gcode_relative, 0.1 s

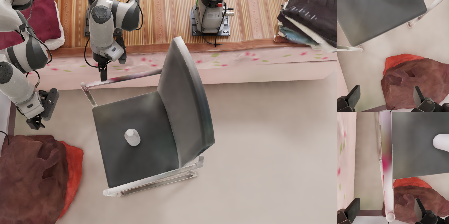R -460 230 232, -22 19 -96, -96 -21 18, 89. L -675 439 274, -15 -2 -99, -97 19 15, 89. Camera -980 -72 1459, 26 1 -96, 0 -100 -1

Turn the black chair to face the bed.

T1 G91 G1 X0.4 Y2.7 Z-3.3 A0.1 B-0.3 C0.2 S88.7
T2 G91 G1 X-0.1 Y0.1 Z-0.5 A-0.1 B0.0 C0.2 S89.2
